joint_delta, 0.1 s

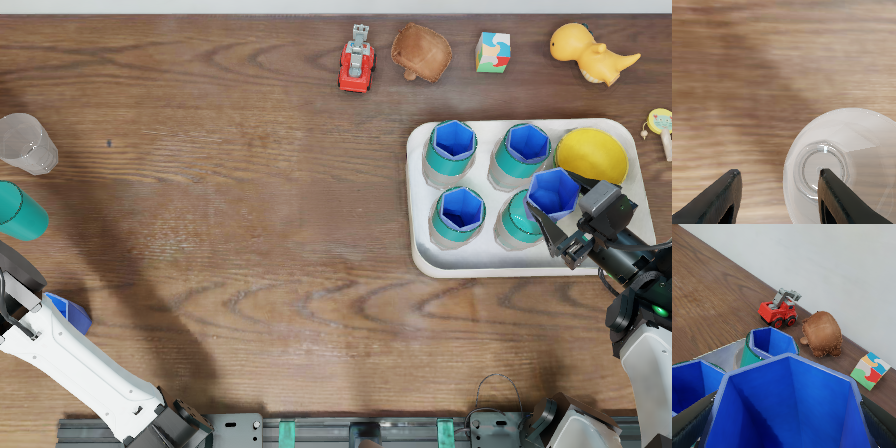R joints -27 67 23 20 -63 -36, 312 -243 212, 78 60 -18, 62 -74 26, 60. L joints 45 142 128 -50 29 38, 459 607 115, 62 -6 -78, 0 -100 8, 37. Camera 35 51 906, 32 -1 -95, -1 -100 1

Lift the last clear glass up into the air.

R507525486529511487489 L489514473529493490501
